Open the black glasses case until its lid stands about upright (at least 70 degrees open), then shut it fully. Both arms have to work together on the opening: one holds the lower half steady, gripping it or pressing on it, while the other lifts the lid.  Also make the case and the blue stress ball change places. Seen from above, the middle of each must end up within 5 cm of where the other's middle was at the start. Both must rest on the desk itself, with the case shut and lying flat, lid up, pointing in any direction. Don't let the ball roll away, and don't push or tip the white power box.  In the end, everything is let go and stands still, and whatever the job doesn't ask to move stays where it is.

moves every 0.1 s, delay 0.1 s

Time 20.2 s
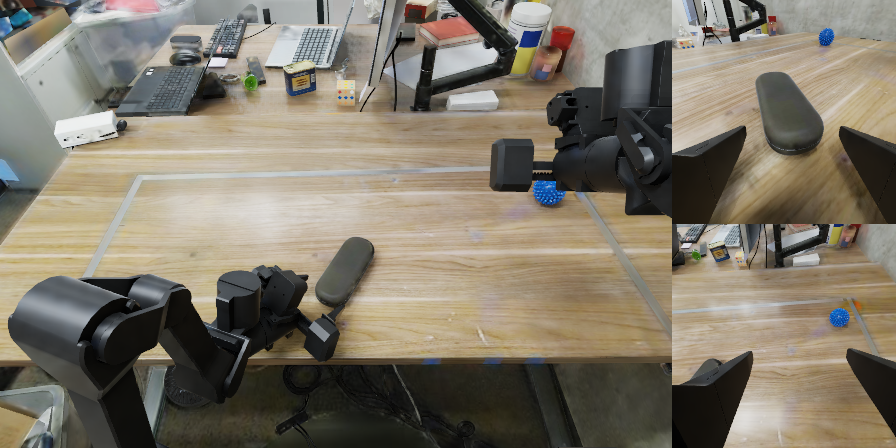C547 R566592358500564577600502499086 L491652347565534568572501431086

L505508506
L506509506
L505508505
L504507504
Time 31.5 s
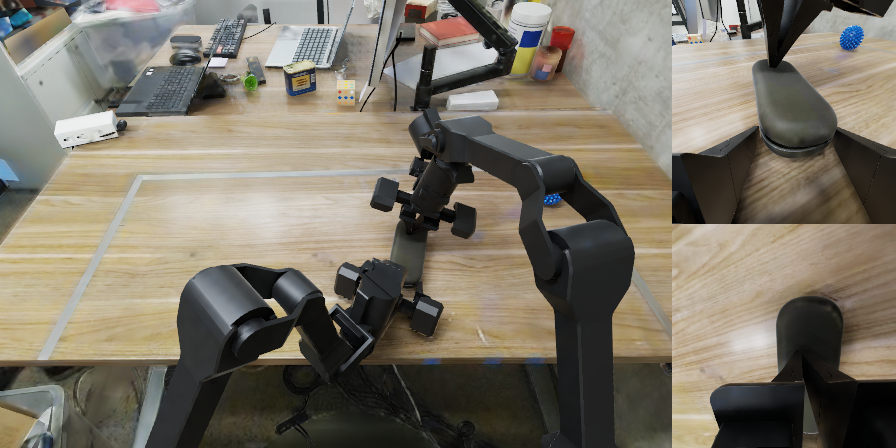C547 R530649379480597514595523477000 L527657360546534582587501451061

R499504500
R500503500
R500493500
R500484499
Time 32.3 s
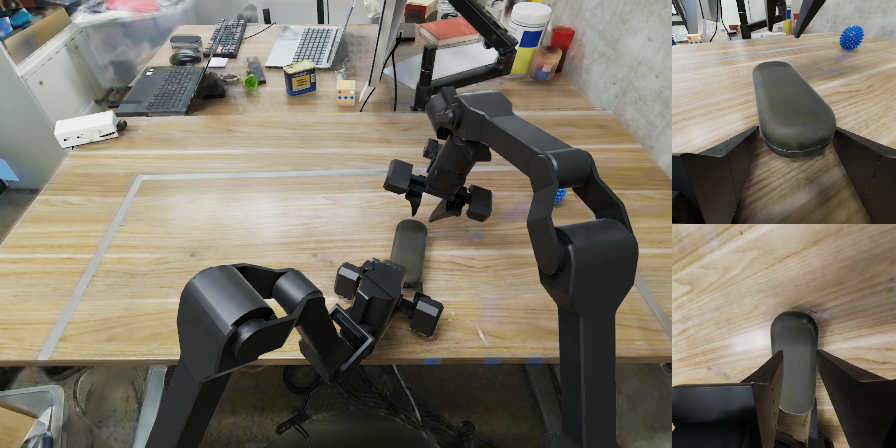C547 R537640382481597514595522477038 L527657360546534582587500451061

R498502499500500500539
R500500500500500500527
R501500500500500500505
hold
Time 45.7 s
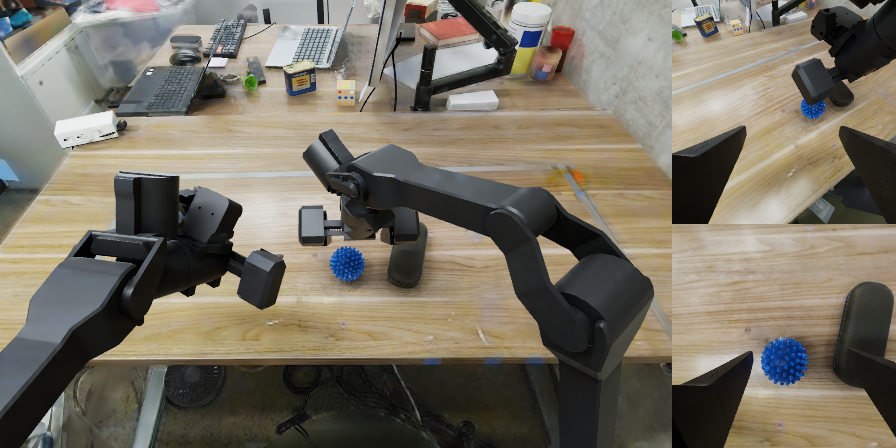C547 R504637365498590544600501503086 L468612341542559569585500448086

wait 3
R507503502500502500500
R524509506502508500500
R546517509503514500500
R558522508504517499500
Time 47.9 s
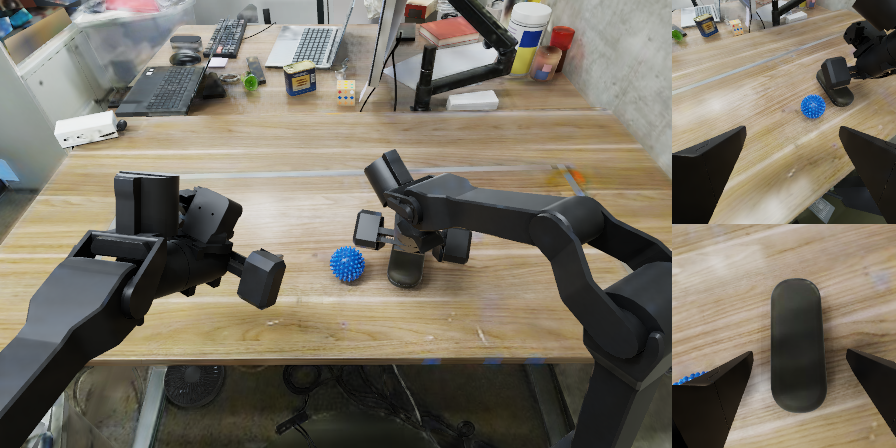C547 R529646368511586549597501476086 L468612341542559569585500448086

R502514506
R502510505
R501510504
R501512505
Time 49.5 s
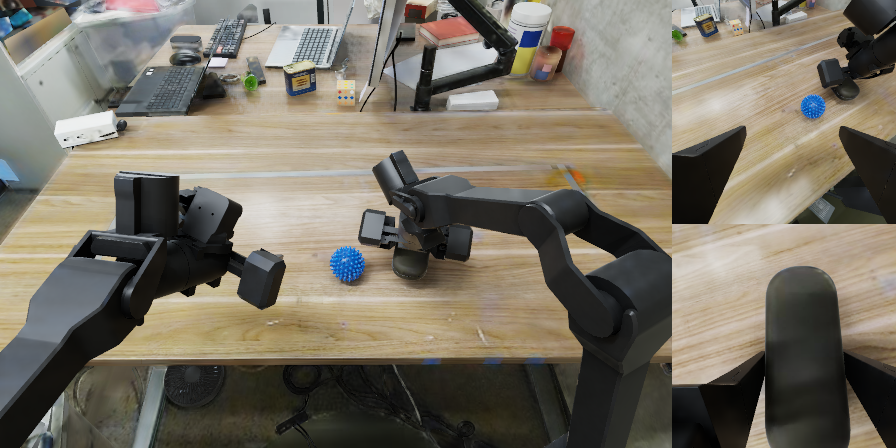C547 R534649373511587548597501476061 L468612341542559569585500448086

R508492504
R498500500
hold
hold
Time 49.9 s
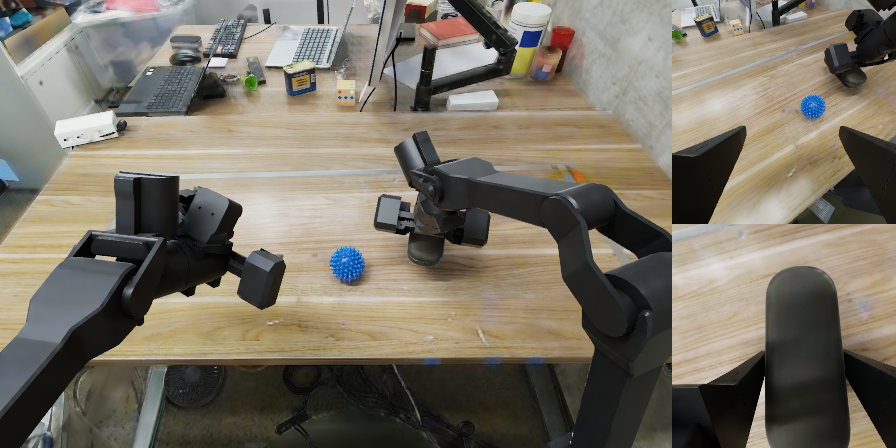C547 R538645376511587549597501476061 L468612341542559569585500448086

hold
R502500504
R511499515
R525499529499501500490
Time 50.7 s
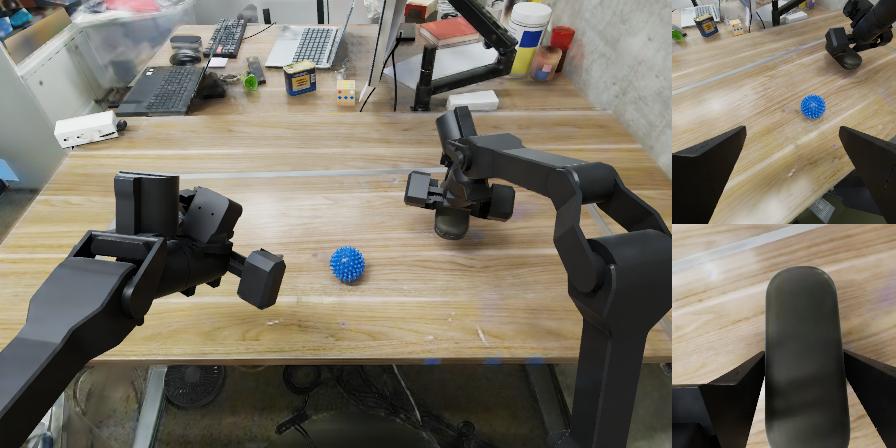C547 R556645394511587547597501475061 L468612341542559569585500448086

R587506541500499499490
R589507532502499499490
R586508522
R576508513502500499490
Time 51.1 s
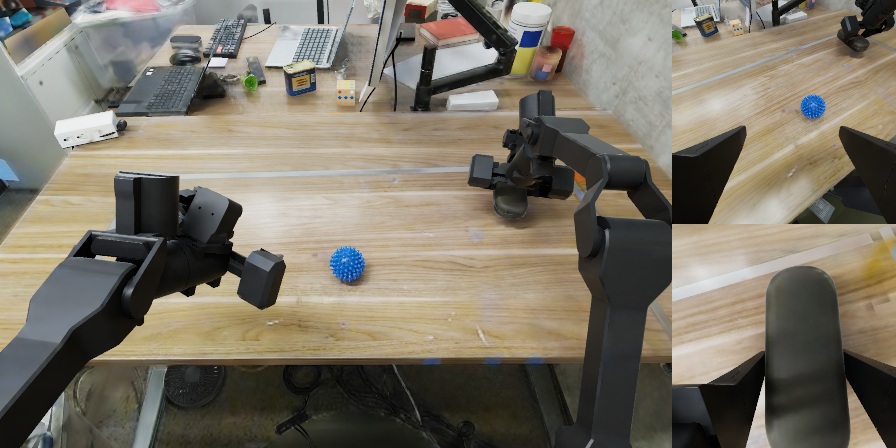C547 R591649409512587547597500476061 L468612341542559569585500448086

R558506507
R535504503
R514501501
hold
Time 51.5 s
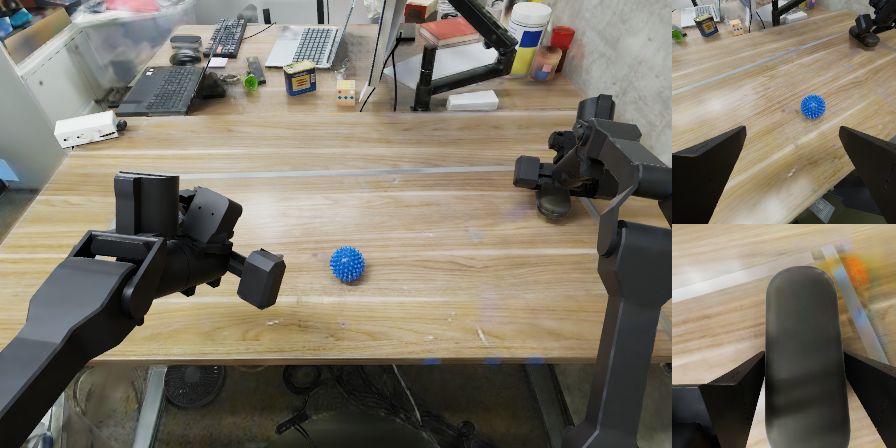C547 R611651411512587549597500475061 L468612341542559569585500448086

hold
hold
hold
hold
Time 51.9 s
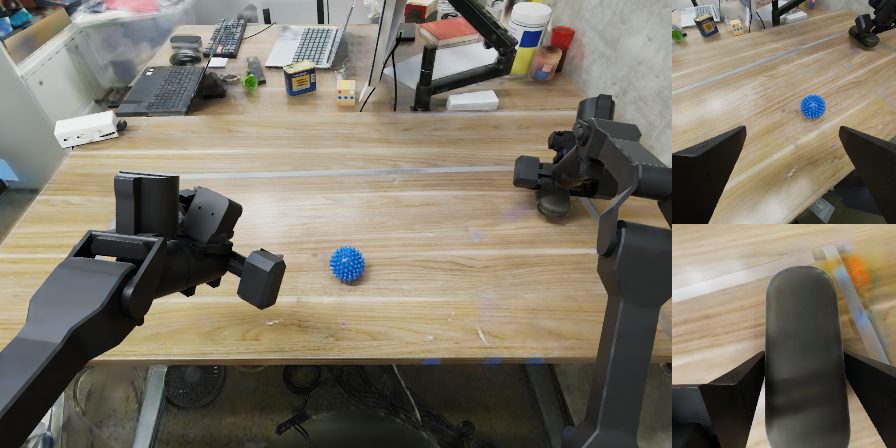C547 R611651411512587549597500476061 L468612341542559569585500448086

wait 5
R500506500
R500511501
R500510501
R500506500
R501505500
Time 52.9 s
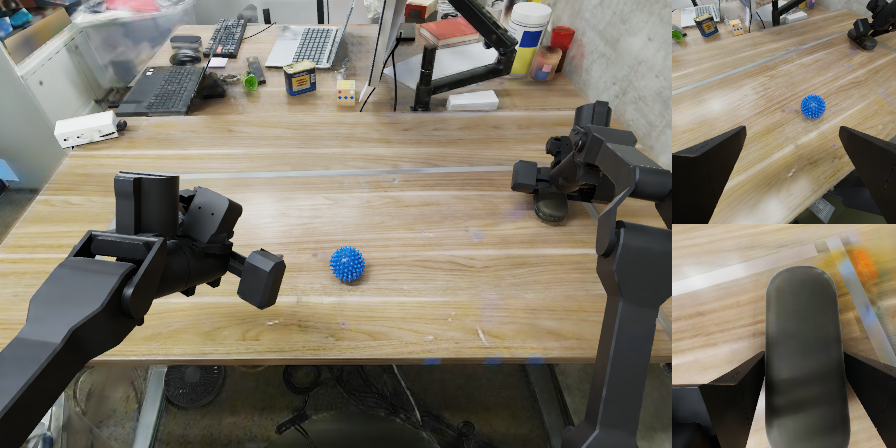C547 R611655411512587548597500476061 L468612341542559569585500448086

R500503500500500500526
R500501501501500500526
R500500500500500500525
R500500500500500500505
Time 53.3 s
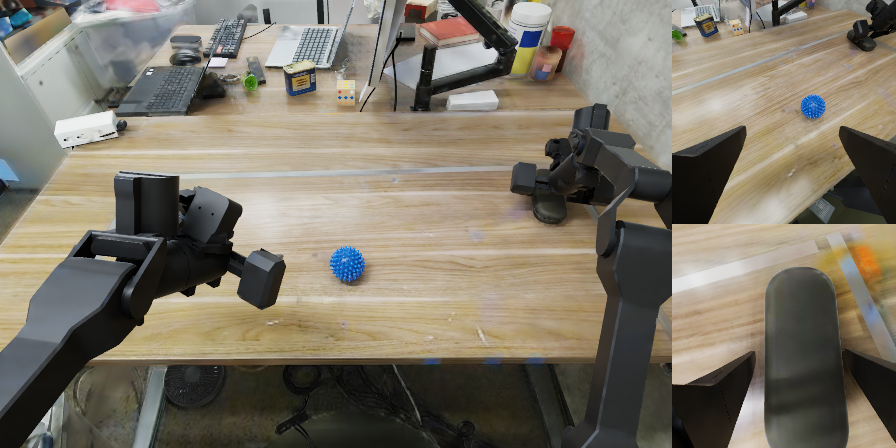C547 R611656411512586549597500476084 L468612341542559569585500448086

R499493497
R499487494
R497472488
R496461483
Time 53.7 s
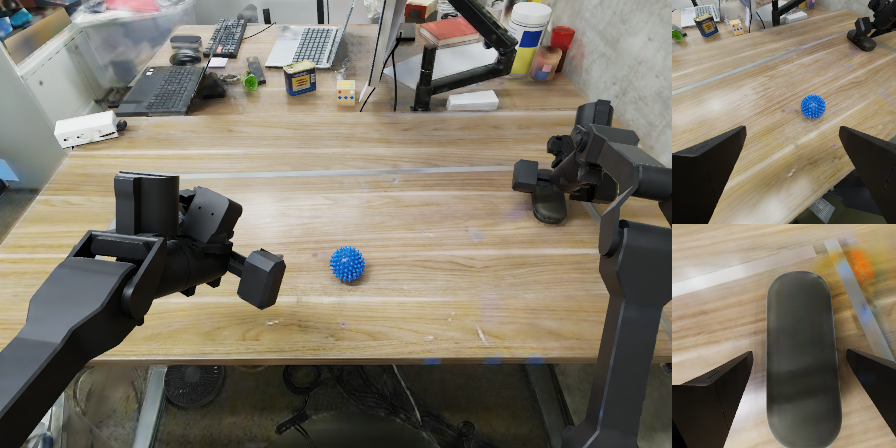C547 R610652410512586549597500476086 L468612341542559569585500448086

R495459482
R496462483
R498479491
R500493496
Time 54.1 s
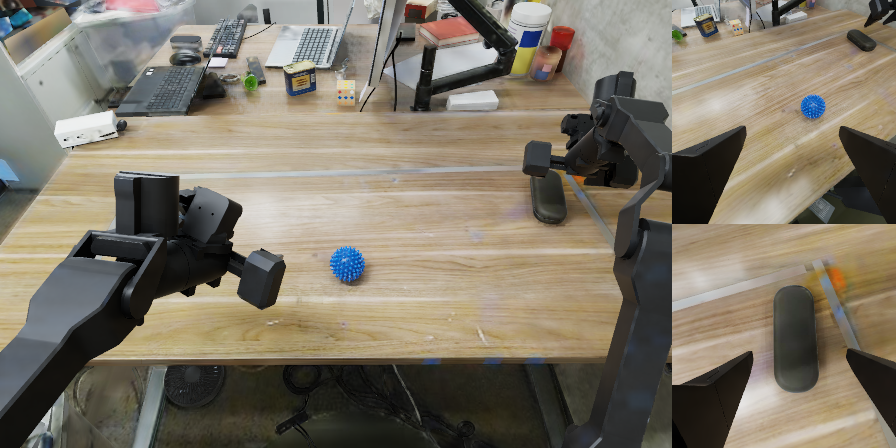C547 R609636404512586549597500476086 L468612341542559569585500448086

hold
hold
hold
hold
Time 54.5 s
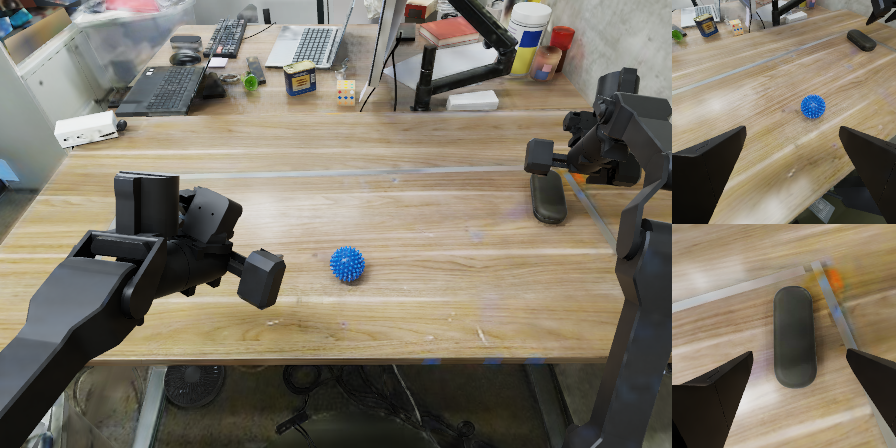C547 R609636403512586549597500475086 L468612341542559569585500448086

hold
hold
hold
hold
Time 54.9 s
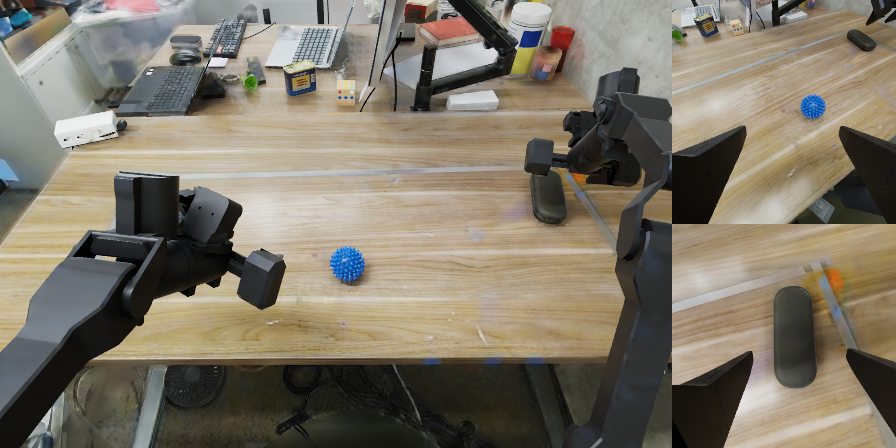C547 R609636403512586549597500475086 L468612341542559569585500448086

hold
hold
hold
hold
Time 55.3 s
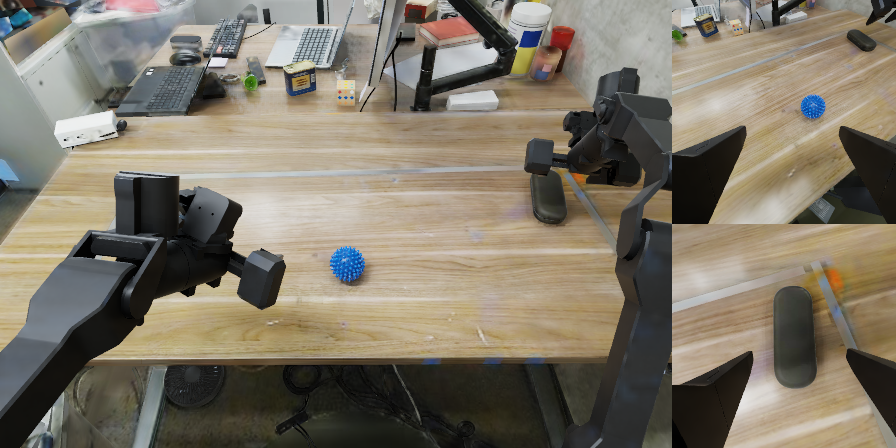C547 R609636403512586549597500475086 L468612341542559569585500448086

hold
hold
hold
hold
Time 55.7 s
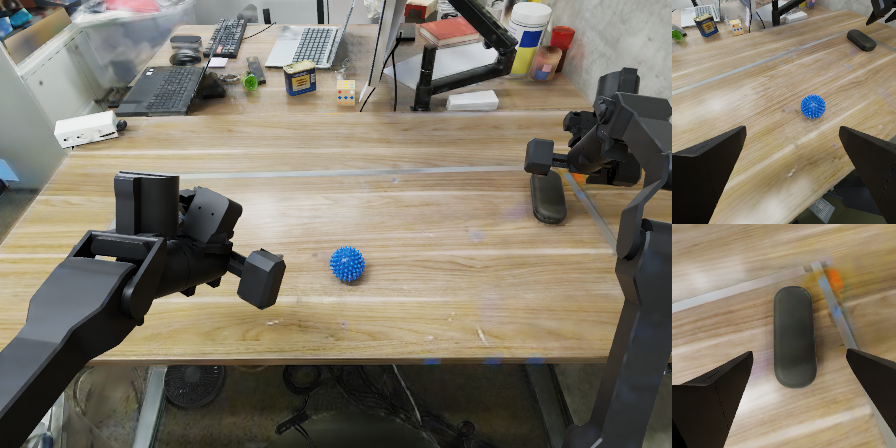C547 R609636403512586549597500475086 L468612341542559569585500448086

done
